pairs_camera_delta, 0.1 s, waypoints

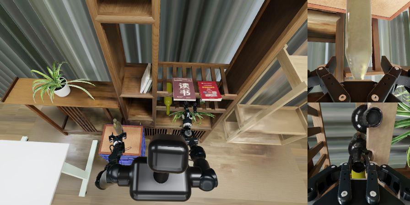R 291 59 1439, 7 -80 60, -2 60 80, 30. L -321 262 1438, -21 -46 87, -97 19 -13, 87. Camera 897, 0 -52 -85

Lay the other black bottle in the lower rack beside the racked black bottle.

R: position x=+1 y=+2 z=+3 rotation rx=-0.6 ry=+0.2 rz=-0.3 grip=+16 | L: position x=-5 y=-9 z=+17 rotation rx=+0.0 ry=+0.1 rz=+0.1 grip=+1
